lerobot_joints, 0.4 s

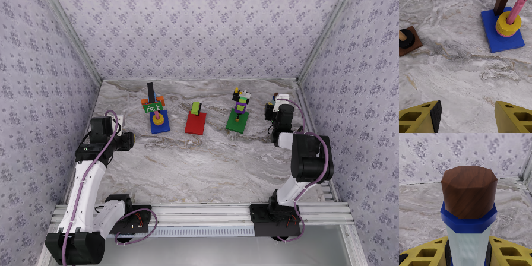R joints -6 97 40 38 0 0, 466 -347 129, 94 -9 -32, -10 -100 0, 27. L joints -1 51 50 -49 1 1, 258 306 193, 64 0 -77, -1 -100 0, 47. Camera -169 -1 957, 50 0 -86, 0 -100 -1
{"right_j1.pos": -5.5, "right_j2.pos": 97.0, "right_j3.pos": 40.0, "right_j4.pos": 38.4, "right_j5.pos": -0.2, "right_j6.pos": 0.2, "right_grip.pos": 29, "left_j1.pos": -0.7, "left_j2.pos": 51.0, "left_j3.pos": 50.1, "left_j4.pos": -48.7, "left_j5.pos": 1.2, "left_j6.pos": 1.4, "left_grip.pos": 50}

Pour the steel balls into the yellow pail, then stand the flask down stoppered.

{"right_j1.pos": -8.4, "right_j2.pos": 111.1, "right_j3.pos": 47.0, "right_j4.pos": 47.9, "right_j5.pos": 1.9, "right_j6.pos": 1.2, "right_grip.pos": 16, "left_j1.pos": 0.1, "left_j2.pos": 49.5, "left_j3.pos": 51.1, "left_j4.pos": -51.2, "left_j5.pos": 1.1, "left_j6.pos": 0.7, "left_grip.pos": 50}
